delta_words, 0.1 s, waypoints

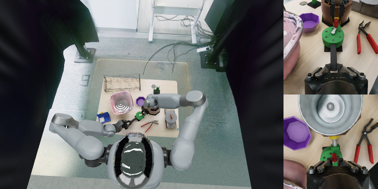R 19 1347 344, -22 97 -12, 50 0 -87, 14. L -91 1394 277, 52 77 38, 59 0 -81, 18. Camera 1427, 1 93 37, 100 -1 0

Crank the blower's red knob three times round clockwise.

R left 5 near 22 tipaway 0 close 12 L right 0 tipaway 0 close 18
